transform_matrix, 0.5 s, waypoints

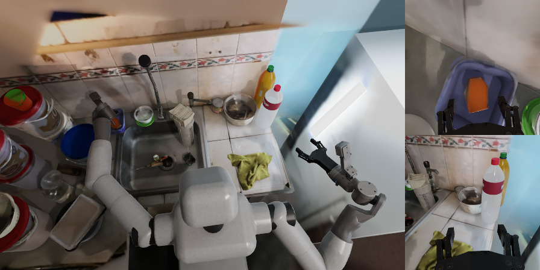R 262 -423 477, 89 40 -24, 41 -91 1, 72. L 658 499 261, 49 29 -82, 54 -84 3, 72. Camera -101 22 1325, 48 -3 -88, -11 -99 -2
right matrix: 0.220 0.409 0.886 0.262 0.104 -0.913 0.395 -0.423 0.970 0.005 -0.243 0.477; gripper: 0.072
left matrix: 0.684 0.538 0.493 0.658 0.455 -0.843 0.288 0.499 0.570 0.027 -0.821 0.261; gripper: 0.072

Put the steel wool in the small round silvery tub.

left matrix: 0.592 0.542 0.597 0.669 0.444 -0.837 0.320 0.463 0.673 0.075 -0.736 0.276
